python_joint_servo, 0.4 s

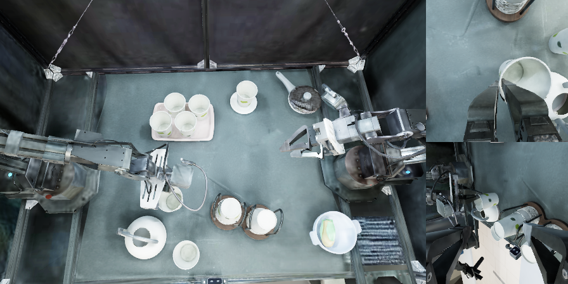R joints -3 -50 46 2 41 88, -1 -185 274, 0 79 -61, -1 -61 -79, 61. L joints -4 -9 34 -8 44 7, -51 117 125, -12 -34 -93, -99 14 7, 1. Camera -175 9 838, 34 -2 -94, -4 -100 1
right.servo_j([-0.054, -0.874, 0.808, 0.043, 0.709, 1.538])
right.gripper.move(0.061)
left.servo_j([-0.074, -0.151, 0.597, -0.136, 0.760, 0.114])
left.gripper.move(0.001)

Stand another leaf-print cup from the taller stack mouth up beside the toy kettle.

right.servo_j([-0.056, -0.852, 0.767, 0.041, 0.773, 1.538])
left.servo_j([-0.075, -0.081, 0.648, -0.158, 0.667, 0.146])
left.gripper.move(0.000)
